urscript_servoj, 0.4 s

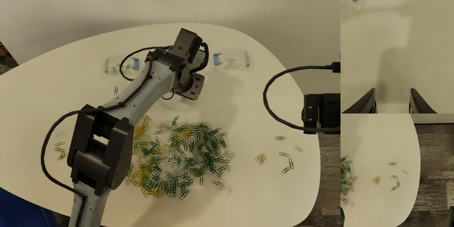R joints -14 78 98 -85 -5 -12, 273 -281 293, 43 -1 -90, -1 -100 0, 98. L joints -26 132 109 -46 3 -3, 473 -17 52, 31 -21 -93, -42 -91 7, 34. Camera 3 -5 853, 44 4 -90, 2 -100 -4
servoj([-0.2373, 1.3584, 1.7031, -1.4793, -0.0955, -0.2081]) # right
rq_move(0) # right
servoj([-0.4601, 2.2974, 1.9093, -0.8068, 0.0517, -0.0589]) # left
rq_move(167) # left

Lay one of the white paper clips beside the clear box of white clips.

servoj([-0.3550, 2.1583, 1.7667, -0.8734, 0.0853, 0.1968]) # left
rq_move(166) # left
